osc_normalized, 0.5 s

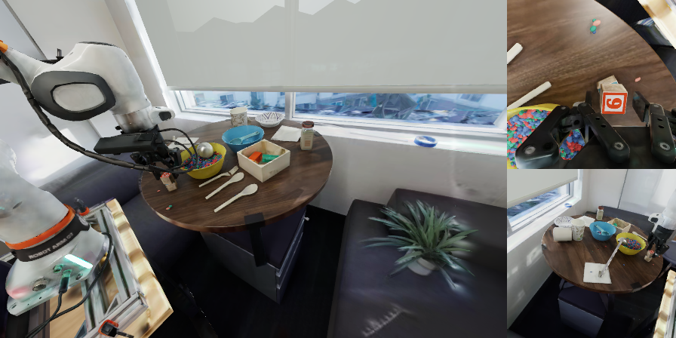R 296 -67 54, -1 0 -100, -69 72 1, 56. Camera 215 -587 373, 52 60 -60, 70 -71 -10

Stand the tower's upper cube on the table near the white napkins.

[0.000, -0.001, 0.002, 0.001, -0.001, 0.002, -0.28]
